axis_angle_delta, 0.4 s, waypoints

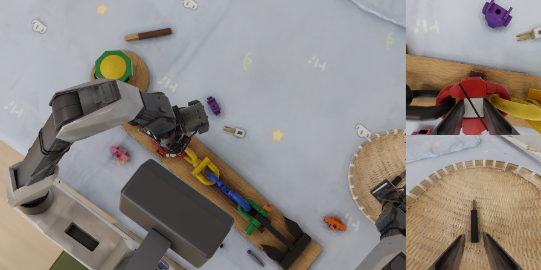R 493 -392 67, 47 -8 -88, -21 -98 -3, 28. L 277 145 50, -1 -1 -100, 8 -100 0, 27. Camera 167 -38 1190, 15 11 -98, 58 -82 0

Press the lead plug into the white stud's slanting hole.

right position: -0.7 0.2 0.6; rotation: 0.14 0.81 0.58 0.8; gripper: 2.9
left position: 0.0 0.0 0.0; rotation: 1.00 0.04 -0.03 0.1; gripper: 0.0
